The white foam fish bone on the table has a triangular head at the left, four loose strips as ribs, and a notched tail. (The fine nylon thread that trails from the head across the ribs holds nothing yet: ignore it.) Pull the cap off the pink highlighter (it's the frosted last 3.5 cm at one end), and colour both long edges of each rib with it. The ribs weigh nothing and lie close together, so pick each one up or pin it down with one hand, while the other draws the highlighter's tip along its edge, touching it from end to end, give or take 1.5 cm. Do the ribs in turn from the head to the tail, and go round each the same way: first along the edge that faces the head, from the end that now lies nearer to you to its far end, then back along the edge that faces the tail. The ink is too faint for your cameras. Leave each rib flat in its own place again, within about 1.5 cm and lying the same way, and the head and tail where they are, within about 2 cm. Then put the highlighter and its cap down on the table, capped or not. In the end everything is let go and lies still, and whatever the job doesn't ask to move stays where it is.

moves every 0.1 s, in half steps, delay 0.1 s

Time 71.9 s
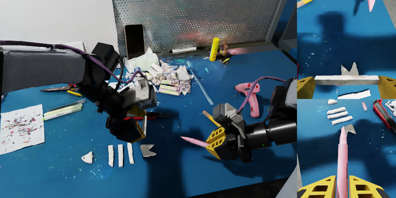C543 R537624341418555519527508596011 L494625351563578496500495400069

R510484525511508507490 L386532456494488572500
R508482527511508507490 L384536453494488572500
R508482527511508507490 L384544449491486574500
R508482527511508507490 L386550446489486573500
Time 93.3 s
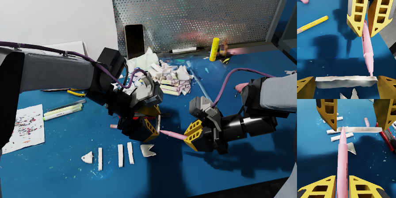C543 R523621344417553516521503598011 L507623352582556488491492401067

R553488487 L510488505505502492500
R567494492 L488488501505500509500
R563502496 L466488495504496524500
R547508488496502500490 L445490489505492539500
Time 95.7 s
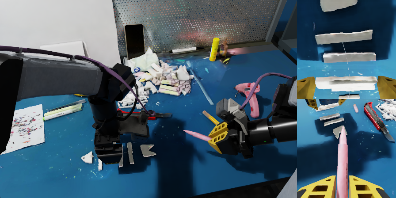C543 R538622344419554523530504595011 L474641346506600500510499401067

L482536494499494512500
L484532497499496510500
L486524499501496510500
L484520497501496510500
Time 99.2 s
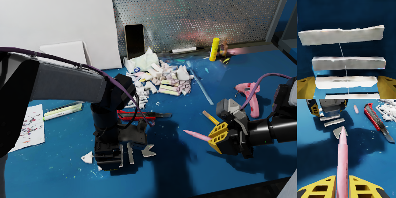C543 R538622344419553524530504595011 L472648345500600498513498401067

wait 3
L500496502502500500514
L502490504504500498512
L502484504504500498506
L503478506506500497500
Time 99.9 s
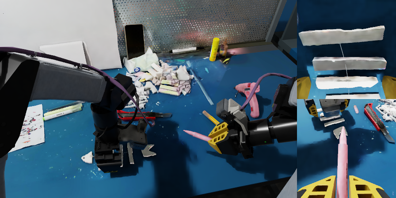C543 R538622344419553524530504595011 L472648345501600498513498401079

L503472506508500497500
L509470509508500497500
L513468509509500495500
L515466509510500495500
L519466510509498495509
L523466512509498495509
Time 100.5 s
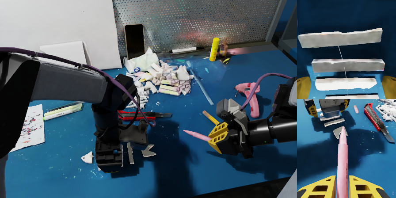C543 R538622344419553524530504595011 L473648345501600498512498401082

L527466512509498495505
L529466515509498495500
L529468515509498495500
L527472512506496497500
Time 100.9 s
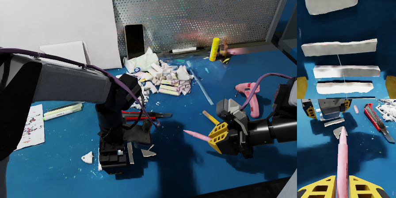C543 R538622344419553524530504595011 L476647345501600500512499401087

L523476512504496496500
L517484510502496498500
L512492505498496500500
L510502501496498502500
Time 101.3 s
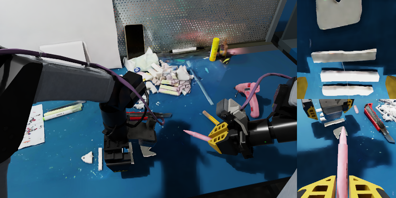C543 R538622344419553524530504595011 L479645346503600502513501401087

L508506499494498503500
L506508497494498503500
L502506496494498503500
L500504496494498503500
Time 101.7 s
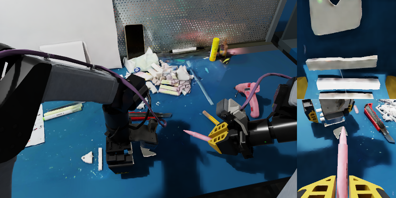C543 R538622344419553524530504595011 L479648345501600499513499401087

L501508494494498503500
L499514492491498505500
L497520492491498505500
L500500500500500500500
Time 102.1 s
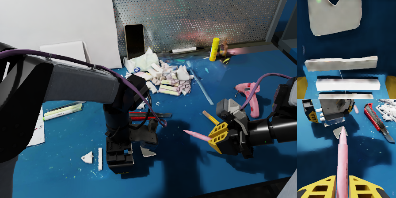C543 R538622344419553524530504595011 L479648345501600499513498401087

hold
L500498500
L500496498
L500496498
L498494498
L500494498
L492492497498500500500
L484490497
L484490495
L489490493
L491496493496502500495
L495500493496502500495
L495500493496502500490
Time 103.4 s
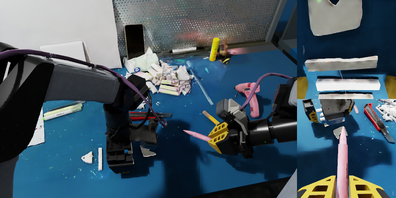C543 R538622344419553524530504595011 L479648345501600499513498401083

L495500493496500500490
L495500493496502500490
L495500493496502500490
L495500493496502500492
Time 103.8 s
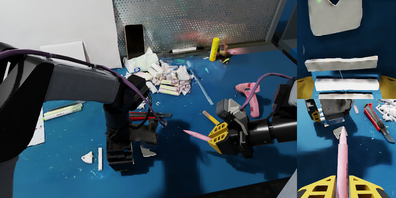C543 R538622344419553524530504595011 L479648345501600499513498401069

L495500493496502500495
L493500493
L495500493
L495478493497502492506
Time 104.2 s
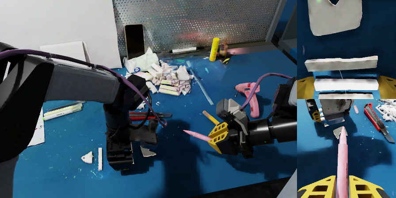C543 R538622344419553524530504595011 L479648345501600499513498401069

L497458494497504484500
L502434496497506468500
L506412497500510456500
L518396498503512446500
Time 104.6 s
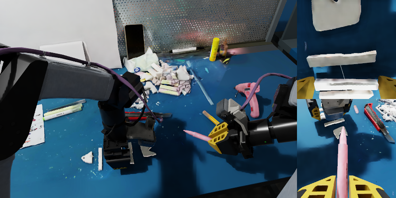C543 R538622344419553524530504595011 L478644346511599496512495401069

L528392497503514444500
R488502501500496498490 L539398493501516442500
R474504504498494498490 L545402494501518442500
R459506506500490498490 L556400503504518438500
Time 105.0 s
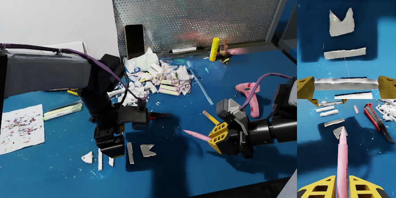C543 R538622343419553523530504595011 L482634346535594495507492401069

R449508511500486498490 L565394512506516436500
R454508516502488498490 L578396521510516435500
R464508519502490498490 L584404524510514435500
R478506518 L566424520511512449500
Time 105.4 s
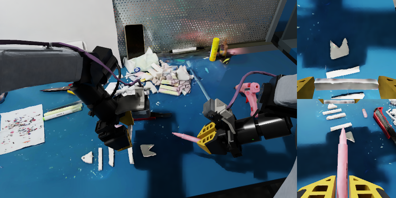C543 R530623343417554516522505597011 L490626347557581490499489401069

R488504517 L564440526512510451500
R495504516 L564452530512510453500
R497504516 L563460532510508455500
R497504514 L552470525507508465500
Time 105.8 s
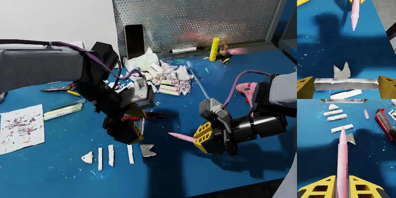C543 R529623344417554515521506598011 L498622349571570490494492401069

R497504514 L544474522507506470500
R497504514 L540476520506504472500
R497504514 L539478518504502474500
R497504514 L537484515502502478500
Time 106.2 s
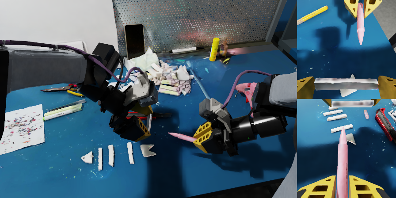C543 R529623344417554515521505598011 L502622352577563490492495400069

R497504512 L535488509500504480500
R497504510 L536492505500504480500
R499502508 L536490505500504480500
R499502506 L528488503499504484500
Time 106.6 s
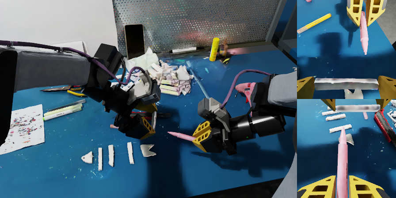C543 R529623345418554516521504598011 L505622353581558490491496400069

R499502506 L522490502499504488500
R499502506 L518490500499502490500
R499502506 L516488499499502490500
R500502504 L516488499499502490500
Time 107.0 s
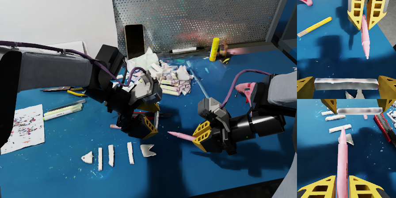C543 R529623345418554516521504598011 L506622354582557490491497401069

R500502504 L514488497499502492500
R500502504 L514490497499502492500
R500502504 L514490497499502492500
R500502504 L514490497499502492500
R500502504 L514490497499502492500
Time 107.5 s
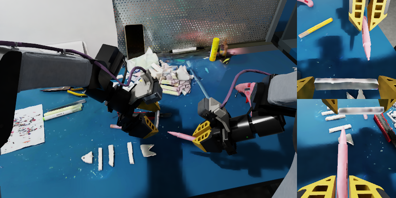C543 R529623345418554516521504598011 L507622354582557491491497400069

R500502504 L512490495499502492500
R500500504 L512490495499502492500
R500498504 L512490495499502492500
R500498504 L514488497499502492500
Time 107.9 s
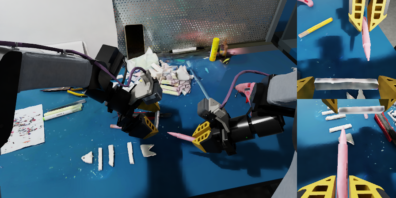C543 R529623345418554515521504598011 L507622354582557490491497400069

R500498504 L514488497499504492500
R502498504 L514488497499504492500
R502498504 L514488497499504492500
L514488497499502492500
L514488497499502492500
L512488499499502494500
L510490499
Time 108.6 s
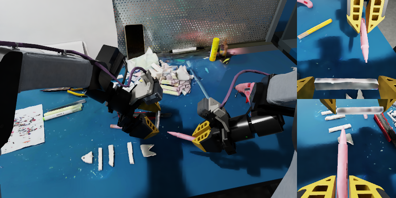C543 R529623345418554515521504598011 L507622354582556490490496401069

L510490499
L510490499
L510490501
L510490499
R478520496 L504496498500500498500
R459542492 L498502498500500500500
R459542490
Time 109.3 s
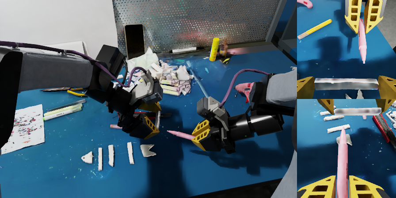C543 R526625346417554515520503598011 L507622354582556490490496401069

R462522495
R467496509504506500490
R477480506
R490468499
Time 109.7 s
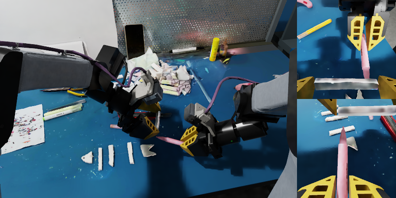C543 R520628345417554513519506598011 L507622353582556490490496401069

R504462500
R506462499
R506468499
R504474498
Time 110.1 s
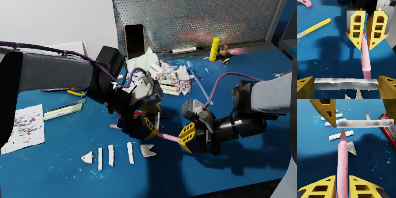C543 R520625346417554514520505598011 L507622353582556489490496401069

R503478506
R505480514
R504480524
R503482532
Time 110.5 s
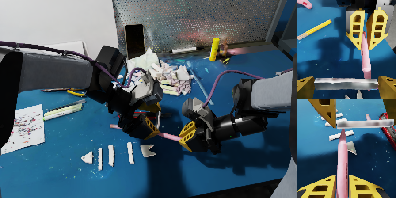C543 R521624346418556514520505598011 L508622354583555490490498401069

R503484536
R503486536 L496504496
R503486534 L496504496
R503486536 L496504496
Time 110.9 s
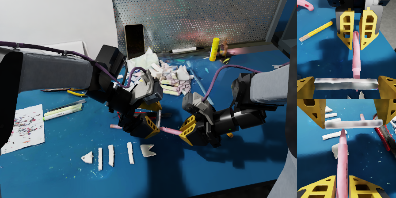C543 R521624351418556515520504598011 L508622354583554490490498401069

R503486536 L496504496
R503486536 L496504496
R501486534 L496504496
R501486534 L496504496
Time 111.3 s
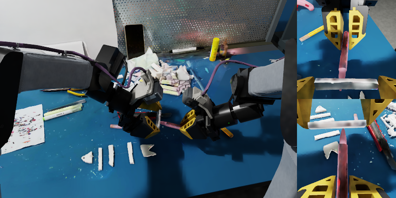C543 R522624356418556515521504598011 L508622354583555491490498401069

R501486534 L496502496
R501486534 L498502496
R500486524
R499488516
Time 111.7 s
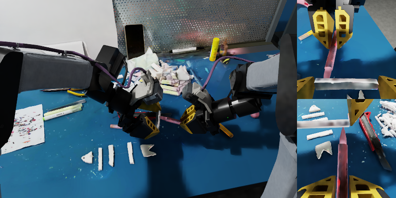C543 R522625361419556515521504598011 L507622354583555490490498401069

R518504500
R539518489
R552518481
R559512473
